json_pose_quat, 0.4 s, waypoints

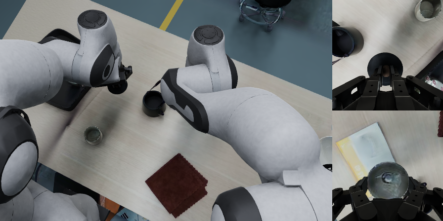R 515 63 140, 0 0 -100, -93 37 0, 69. L 436 322 144, 0 -1 -100, -55 83 0, 12. Camera 105 -21 1024, 33 15 -93, 42 -91 0
{"right": {"position": [0.515, 0.063, 0.140], "rotation": [0.001, -0.560, 0.828, 0.000], "gripper": 0.069}, "left": {"position": [0.436, 0.322, 0.144], "rotation": [0.002, 0.288, -0.958, 0.003], "gripper": 0.012}}

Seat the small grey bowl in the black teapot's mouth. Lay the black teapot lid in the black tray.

{"right": {"position": [0.479, 0.162, 0.153], "rotation": [0.000, -0.516, 0.857, 0.002], "gripper": 0.029}, "left": {"position": [0.406, 0.464, 0.140], "rotation": [0.000, 0.339, -0.941, 0.001], "gripper": 0.000}}
